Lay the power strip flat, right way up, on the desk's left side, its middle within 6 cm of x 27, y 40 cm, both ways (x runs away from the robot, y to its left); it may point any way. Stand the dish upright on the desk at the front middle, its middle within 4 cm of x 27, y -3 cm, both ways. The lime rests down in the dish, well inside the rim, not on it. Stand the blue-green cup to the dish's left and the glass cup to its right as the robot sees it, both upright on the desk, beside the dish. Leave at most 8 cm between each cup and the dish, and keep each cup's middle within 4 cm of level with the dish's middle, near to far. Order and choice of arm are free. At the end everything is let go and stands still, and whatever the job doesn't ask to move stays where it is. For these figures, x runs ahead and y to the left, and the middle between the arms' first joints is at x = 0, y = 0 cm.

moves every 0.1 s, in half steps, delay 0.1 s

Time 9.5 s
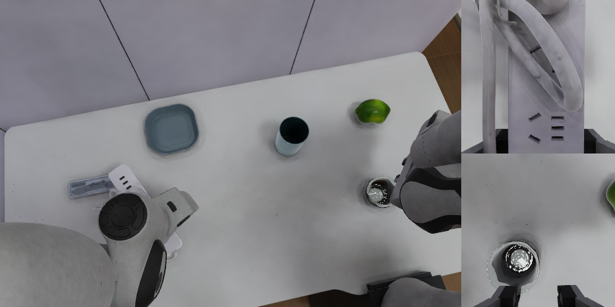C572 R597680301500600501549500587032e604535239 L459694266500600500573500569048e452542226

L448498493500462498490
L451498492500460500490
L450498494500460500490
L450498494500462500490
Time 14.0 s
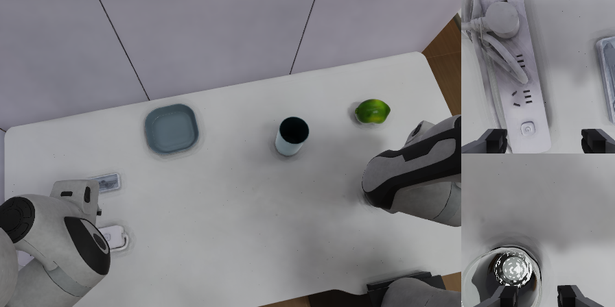C572 R597695301500600500549500587032e595543261 L425691270503600506505494600040e435542226

R500526502 L515488554507536493489
R496518501 L512490551506536493509
R498516502 L511494553505536495500
R500508500500500500468 L515496554507536495500
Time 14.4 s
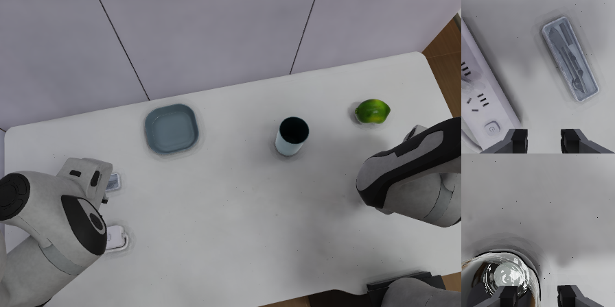C572 R597699301500600500549500587032e596547269 L428689281510599510531488594027e433542227

R500500502500500500468 L515496554507536493500
R500498502500500500483 L513496554507536493500
R500498502500500500495 L511494555507536493500e493510515
R500498500502500500495 L515494554507536495500e494510517
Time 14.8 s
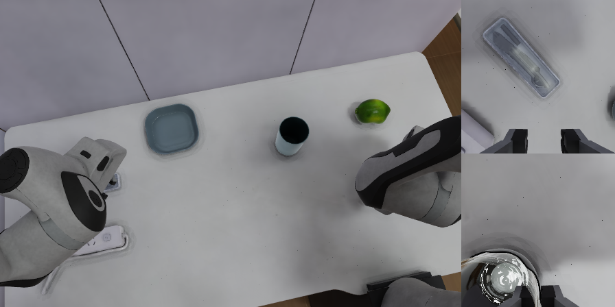C572 R597700301500600500549500587005e597547270 L431688293516598512554481582027e430544230

R500498500502500500495 L518496553507536495500
R500486500 L512496550507532495500
R500480498 L506498540505528495500
R498476500 L508496532503522496500
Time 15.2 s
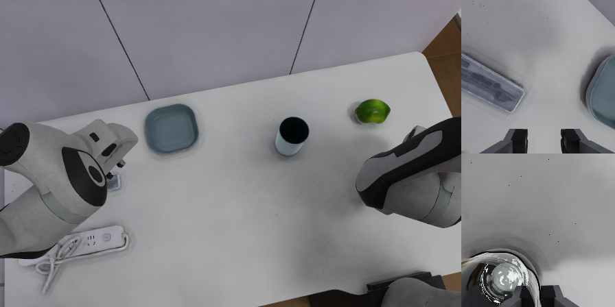C572 R597698301500600501549499587005e597546269 L434687303522597513571475565027e428546233

R498486498 L507498518500512498500
R495490497 L501500504
R490486498
R486482497
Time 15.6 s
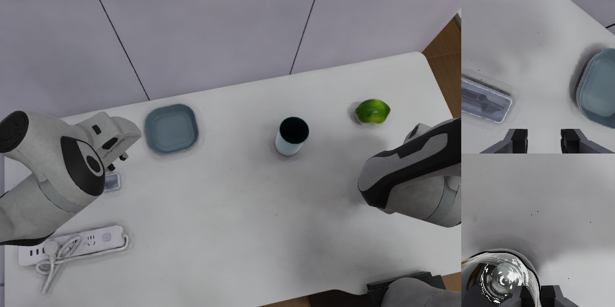C572 R596695301500600501549499587005e595544264 L435687306524596512574474561027e426547234

R488484498
R493490496
R493490496500502500496
R493486496e484492476
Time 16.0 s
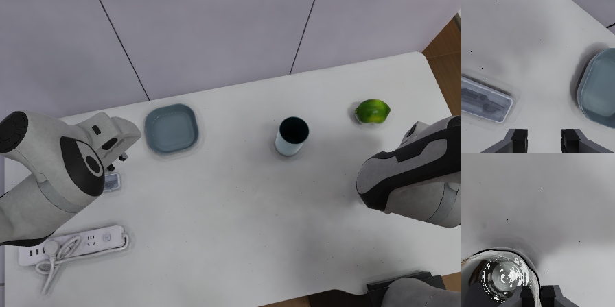C572 R594693300500600501549499587005e593542259 L435687305524596512575474561027e426547234

R494490499e486494481
R496496499
hold
R504502501
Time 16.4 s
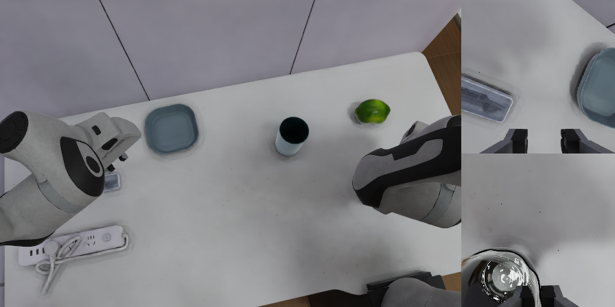C572 R593691300500600501550499587005e591541257 L435687305524596512575474561027e426547234

hold
hold
hold
hold
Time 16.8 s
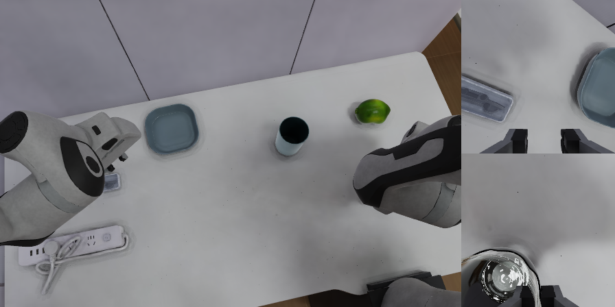C572 R593691300500600501550499587005e590541257 L435687305524596512575474561027e426547234

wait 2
R480500496 L506498522504514499500
R461498492 L512494541507528495500
R437498487500502500496 L515494556507534493500
R434498484 L511498553507534493500
R436498485 L510500551507532495500
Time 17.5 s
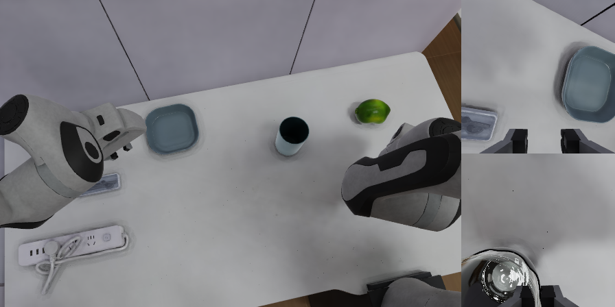C572 R582691298500600501550499586005e587541255 L437686314529595511586469541027e424549236

R435498487500504500496 L514498552507532493500
R433498488 L508498538505524495500
R433498486 L505500524503514496500
R435502487498502500496 L502502509
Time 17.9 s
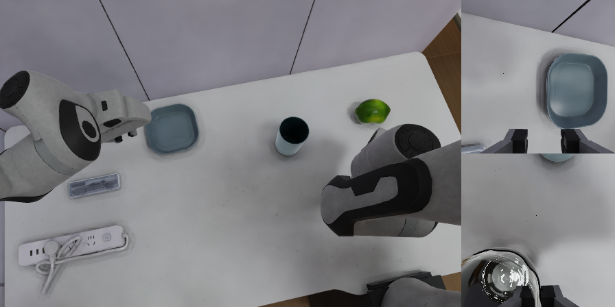C572 R568691295500600501552499586005e581541252 L439685322533594509591466525027e421552239

R435504487 L503500505
R460504494
R469508494
R475510495500502500496
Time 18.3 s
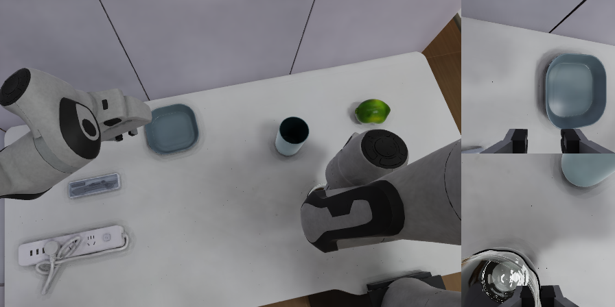C572 R559692293500600501552500585005e576543251 L439685322533594509591466524027e421552240

R460512494
R476508495
R488510498
R494512499
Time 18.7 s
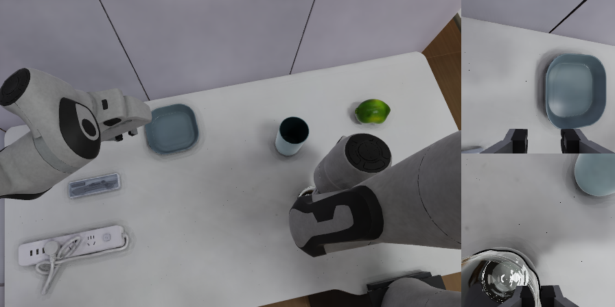C572 R554694292500600501553499585005e572544252 L439685322533594509591466524027e421552240

R488518498
R492512498
R498510502
R500510500
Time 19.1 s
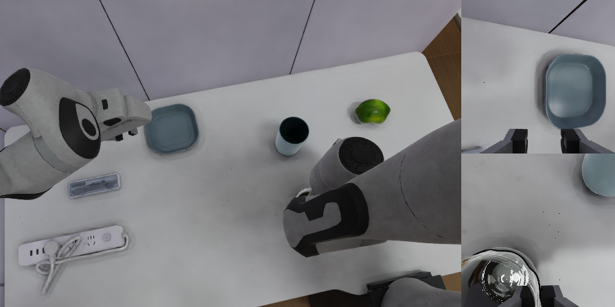C572 R552697292500600501553499585005e570546256 L439685322533594509591465524027e421553240

R500512500
R500512500
R500508502
R502504502500502500528
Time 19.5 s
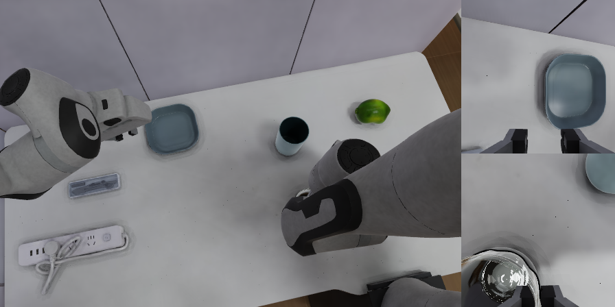C572 R552699292500600501553500585005e569548258 L439685322533594509591465524027e421553240

R500502502500502500528
R500500500500500500524
hold
hold
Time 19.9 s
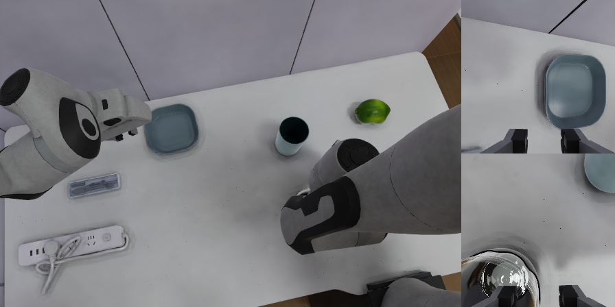C572 R552699292500600501553499585031e569548259 L439685322533594509591465524027e421553240

hold
hold
hold
R502472500 L509522514
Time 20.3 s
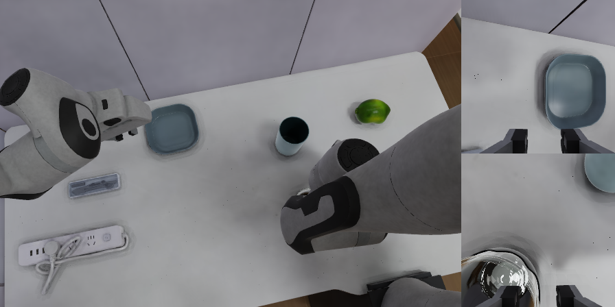C572 R552699292500600501553499585030e571547256 L439685322533594509591465524027e421554241

R505446503500498500500 L517542526
R522436513498490500500 L522558533500498500500
R540448523498484500500 L518554530
R561470539498482498540 L516546522
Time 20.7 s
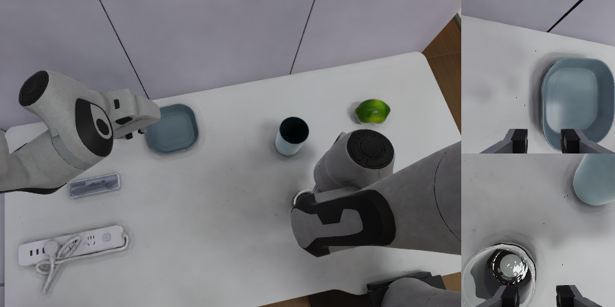C572 R556689295499600501548499588030e577541248 L443695327534593510590465525027e420561248

R555478540500480500540 L517546518
R553486538500482500534 L514542511
R557494538500482500513 L509534506
R559496541498482500500 L504520503
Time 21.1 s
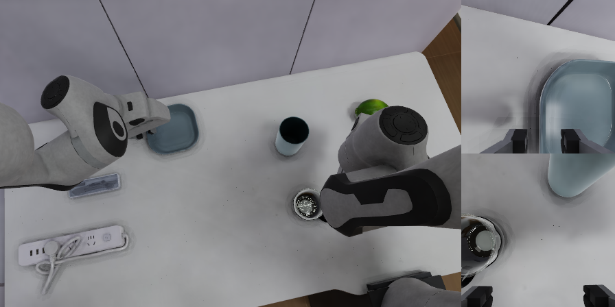C572 R567686303499600501535499594077e585539249 L446703330534594510590465525027e420567253

R556496544498482500500 L504516503
R556498544498482500500 L502510502500500502473
R559500543500482498500 L500504502500500502473
R557500542500482500500 L498500500500500502487
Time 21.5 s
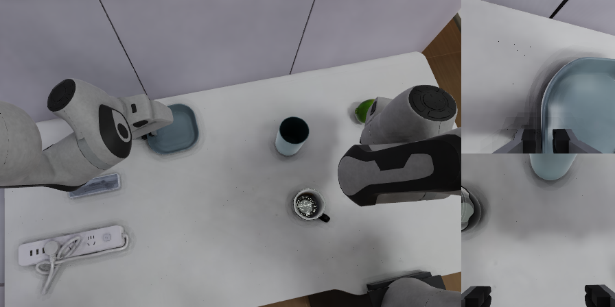C572 R579685312499600501522499597077e588540252 L447705330534594510590465525004e420569255

R555500542500482500500
R555500542498484500500
R550502537498486500500
R534502525498488500500
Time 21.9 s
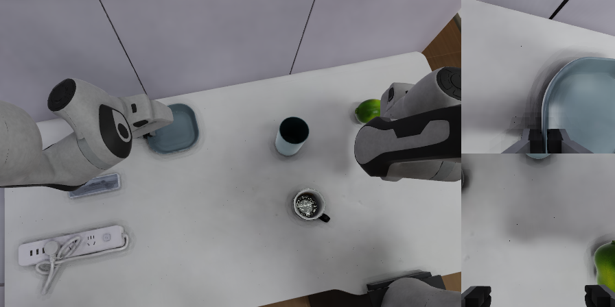C572 R590684320499600501510499599077e590541255 L447705330534594510590465525004e420569255

R516502511 L498486498
L498474498
L500476498
L507482495498504498496
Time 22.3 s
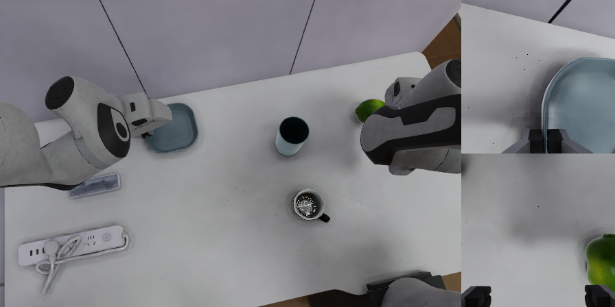C572 R592684321499600500508500600077e590541257 L446702330533594509591466525004e421567254

L514488493498508498497
L513484495500510498497
L509482496500508500497
L507486493500506500497
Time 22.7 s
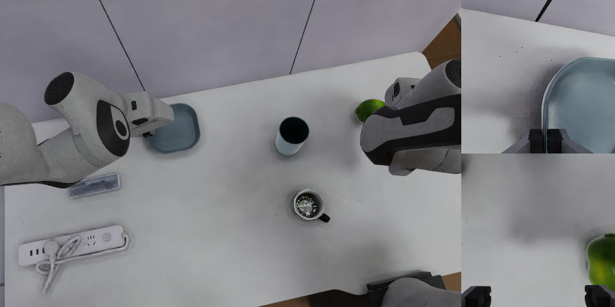C572 R592685321499600500508500600077e590541257 L448700329534594507592466520004e422565252

L509488494500506500497
L511486494500506498497
L507490495
L502494498
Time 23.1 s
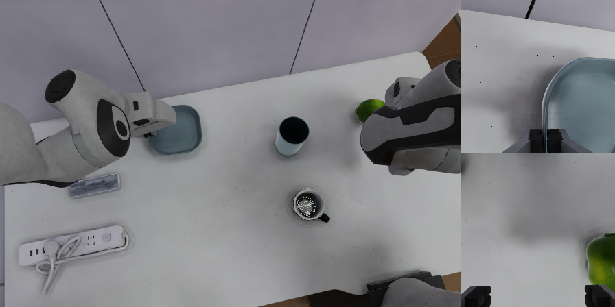C572 R592685321499600500508500600077e590541257 L450698328534594506592466517004e422563251

hold
L504496501
L504496501
hold
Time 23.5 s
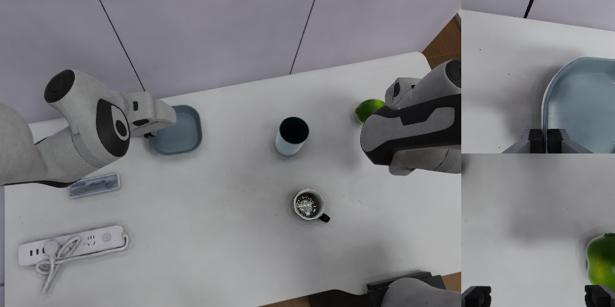C572 R592685321499600500508500600077e590541257 L450697328534594506592465517004e422563251

hold
hold
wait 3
L515500487500510500497
L532500476500518500497
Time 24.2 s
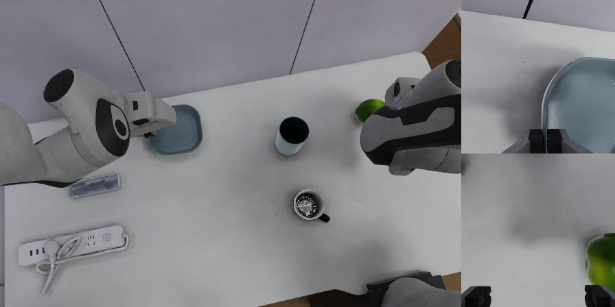C572 R592685321499600500508500600077e590541257 L451697327535594505593465514004e423562250

L548500465500524500497
L550500463502526502497
L551500462500526502497
L551498462500526502497
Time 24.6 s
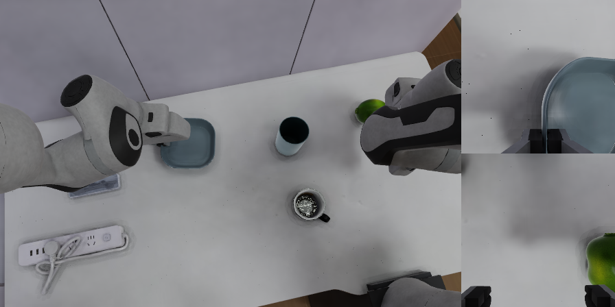C572 R592685321499600500508500600077e590541257 L461697319535594498594465496004e425561250

L551498462500526500497
L551500462500526500497
L551500462500526500497
L551500462502526500497
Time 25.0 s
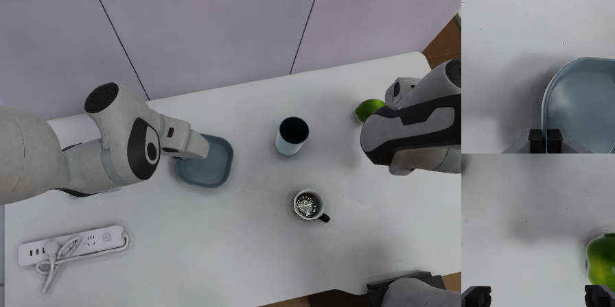C572 R592685321499600500508500600077e590541257 L472697311534594491591465478004e428559249

L551498462502526500497
L551500462500526502497
L550500463500526502497
L552500464500528500497
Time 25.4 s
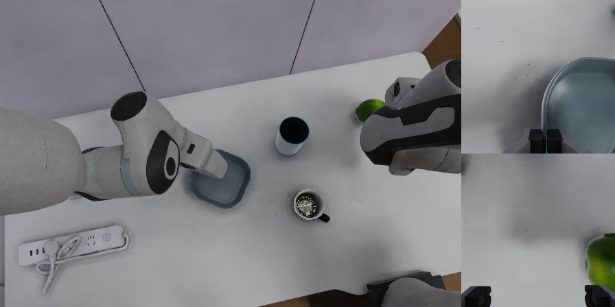C572 R592685321499600500508500600077e590541257 L483697303532594485585465461004e433558249

L551500462500526500497
L549500461500526500497
L550502463502526502497
L548504465502526502497
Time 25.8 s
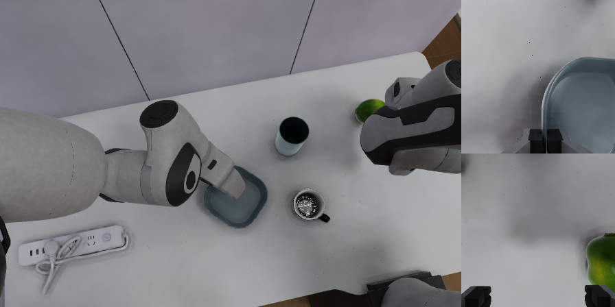C572 R592685321499600500508500600077e590541257 L494697294528594479575465444004e437558249

L529506479500516502497
L522510484500512500497
L519516486500514500497
L528518481500514500497
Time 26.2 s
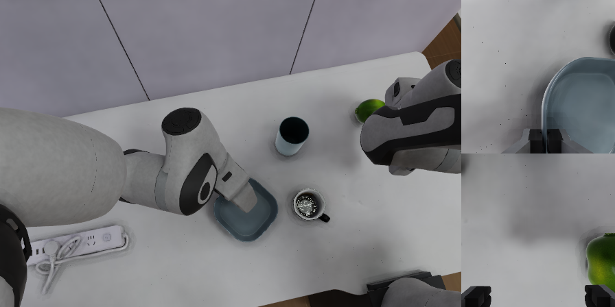C572 R592685321499600500508500600077e590541257 L499698289525594476568465436004e440558249

L520510492500508500497
L508512502502504500497
L502518500500504500497
L509522496500506500497
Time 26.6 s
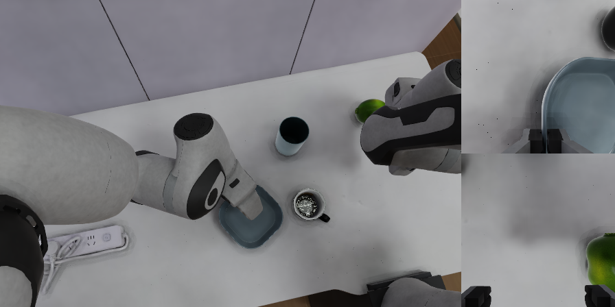C572 R592685321499600500508500600077e590541257 L502700288524594474565465432004e442560251

L508514500
L504512503
L499514504
L500516502
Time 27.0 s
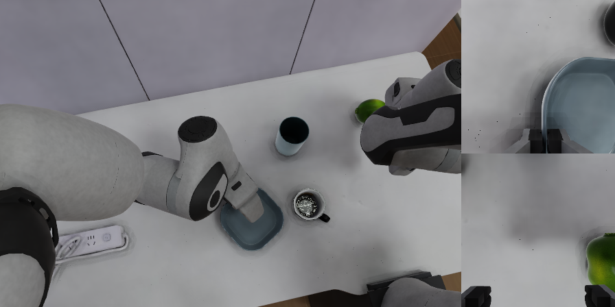C572 R592685321499600500508500600077e590541257 L503703287524594474563465431004e443562252

L502514502
L502512502
L502508502502500500525
L504506503502500500525
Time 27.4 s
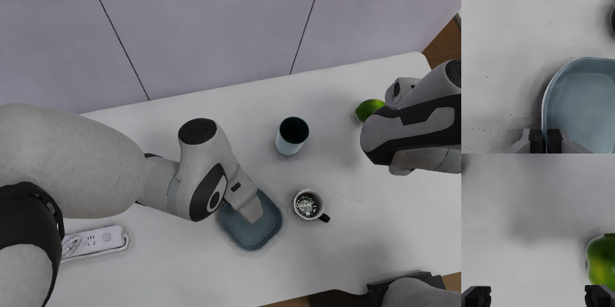C572 R592685321499600500508500600077e590541257 L503705287524594474563465431006e443563253

L502504502500500500522
L502504502
L500504502
hold
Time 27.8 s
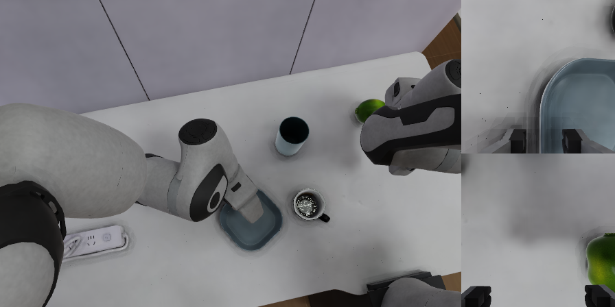C572 R592685321499600500508500600077e590541257 L503705287524594474563465431028e443563254

hold
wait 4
L496476507502498502500
L491454514502494502500
L499432526502482509500
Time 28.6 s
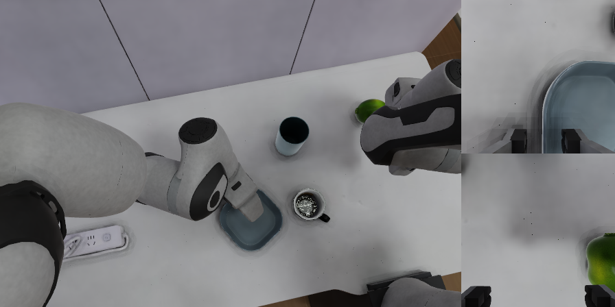C572 R592685321499600500508500600077e590541257 L503701289523594476565466432028e444561251

L508430530504470511500
L529440537505466513500
L537448540505466513500
L537452547505466513500
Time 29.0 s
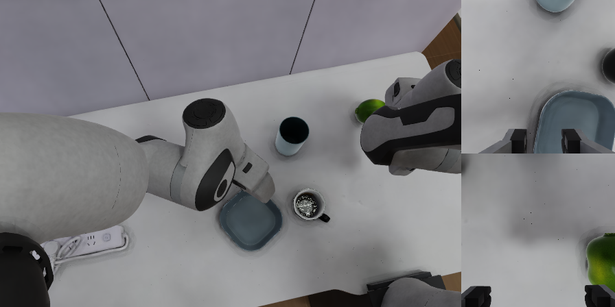C572 R592685321499600500508500600077e590541257 L507689297520597484582475449028e448554244

L537454547505466513500
L540456545505468513500
L542456545505468513500
L541456547505466515500
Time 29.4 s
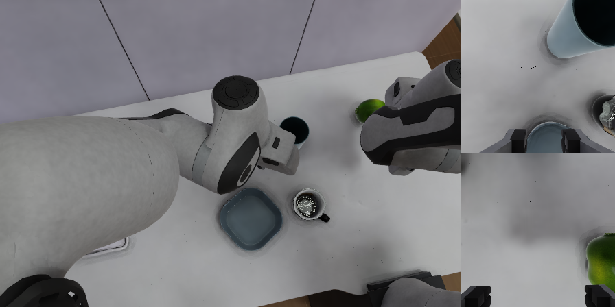C572 R592685321499600500508500600077e590541257 L516679307514599493594484470028e456552240

L539456547505466515500
L542456545505468513500
L540460543505468513500
L521480527502482509500
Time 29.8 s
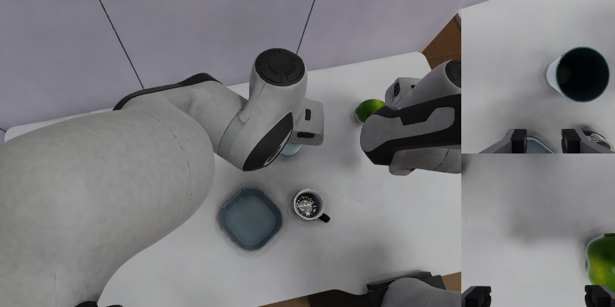C572 R592685321499600500508500600077e590541257 L523671315507600499599493491028e461552239

L506496509
L494504499
L496500499
hold
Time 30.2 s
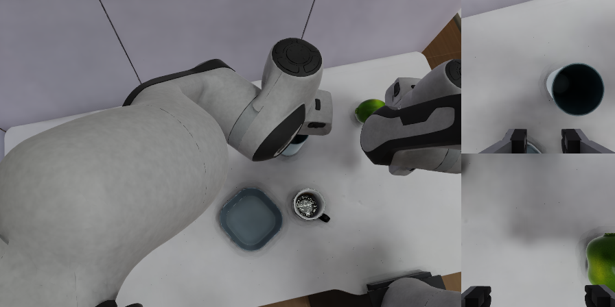C572 R592685321499600500508500600077e590541257 L525670318504600500600496496028e464553239

hold
hold
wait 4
L509516518
L517532536
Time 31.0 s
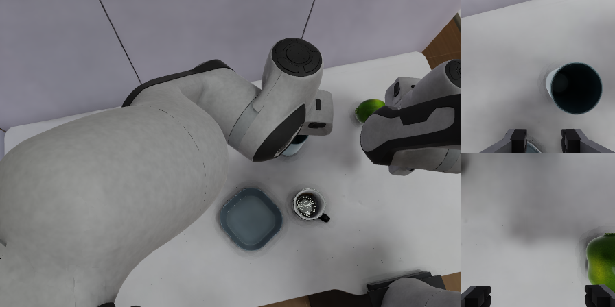C572 R592685321499600500508500600077e590541257 L525670318504600500600496496028e464555241

L521552545
L520558541
L514550523
L509546514
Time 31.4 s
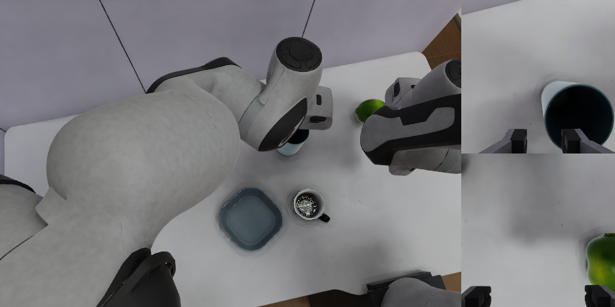C572 R592685321499600500508500600077e590541257 L529680325505600499600495495028e467563247

L503540505
L501534504
L501522504
L501518504
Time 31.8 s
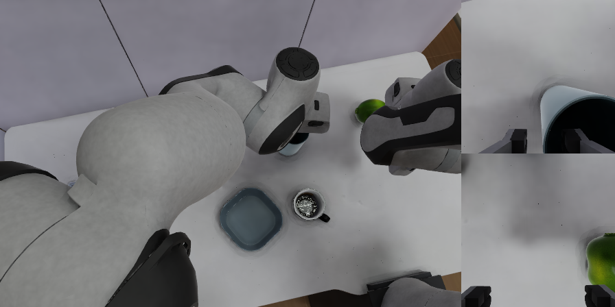C572 R592685321499600500508500600077e590541257 L529687325505600499600495495028e469567250

L504510503502498500472
L504506503502498500472
L502502502502500500487
L498502502500500502495
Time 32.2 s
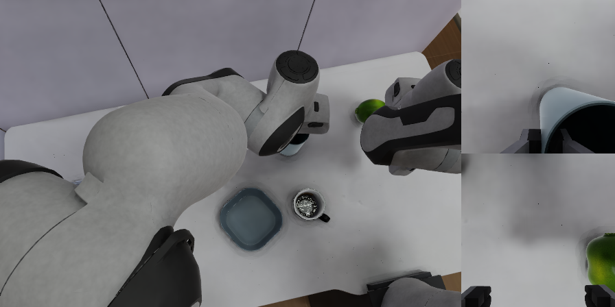C572 R592685321499600500508500600077e590541257 L529688325505600500600495496006e469567250

L500502502500500502495
L500502502500500502495
L502488502
L500476502
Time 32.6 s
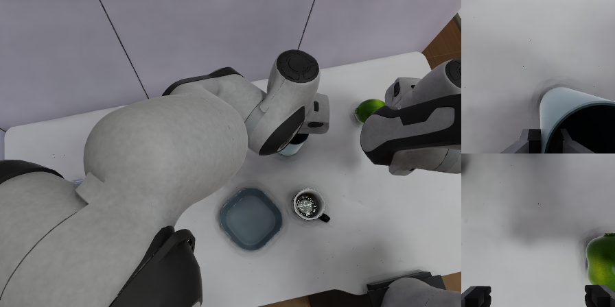C572 R592685321499600500508500600077e590541257 L529688326504600499600496496006e469566250

L490454498500512500495
L483442492500524500495
L486462491500516500495
L493488494
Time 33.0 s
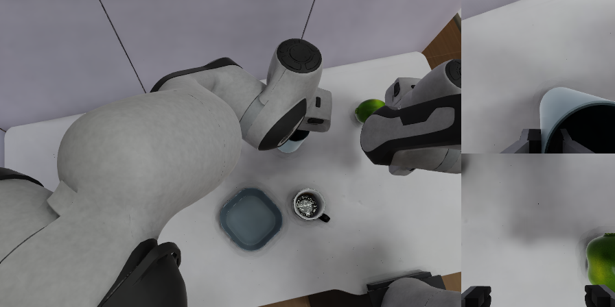C572 R592685321499600500508500600077e590541257 L527678325504600500599496486006e467563248

L503508496
L502506500
L500498502
hold
